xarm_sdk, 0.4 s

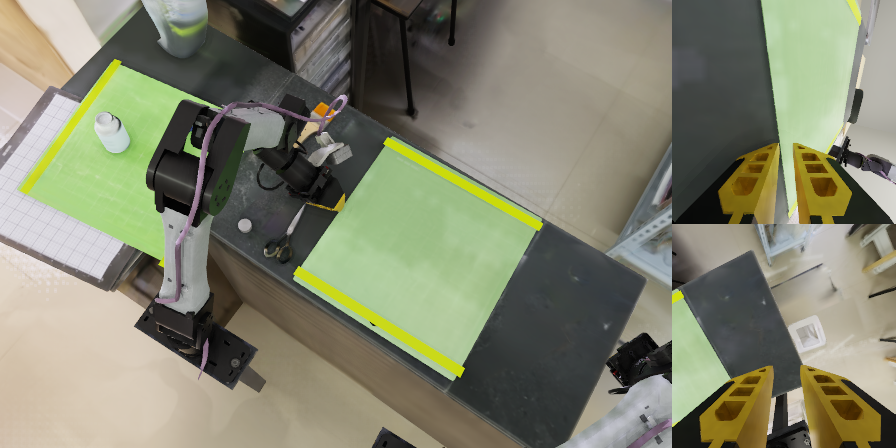R 278 -393 180, 27 -13 -95, -43 -90 0, 26. L 343 147 19, 3 -76 -65, -8 -65 76, 13. Camera -19 -69 1009, 31 18 -93, 51 -86 0
right.set_servo_cartesian([277.9, -393.3, 180.4, 179.9, -17.6, -25.6])
right.set_gripper_position(237)
left.set_servo_cartesian([343.1, 147.5, 18.9, 130.5, -4.4, -1.5])
left.set_gripper_position(121)

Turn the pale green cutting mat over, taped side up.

right.set_servo_cartesian([278.0, -393.3, 180.5, 179.9, -17.7, -25.6])
right.set_gripper_position(247)
left.set_servo_cartesian([350.9, 180.2, 79.9, 129.8, -3.3, 0.9])
left.set_gripper_position(359)
